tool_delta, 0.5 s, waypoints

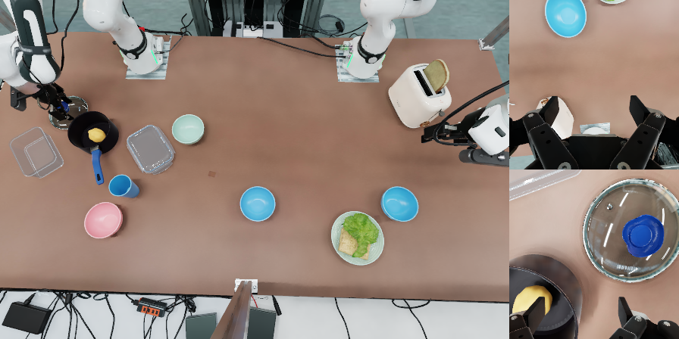R -763 925 566, 6 100 2, -30 0 95, 82. L 496 637 293, -6 98 17, -99 -7 7, 89. Camera 1036, 0 95 32, 100 0 0

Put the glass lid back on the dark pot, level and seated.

R551552492498507485499
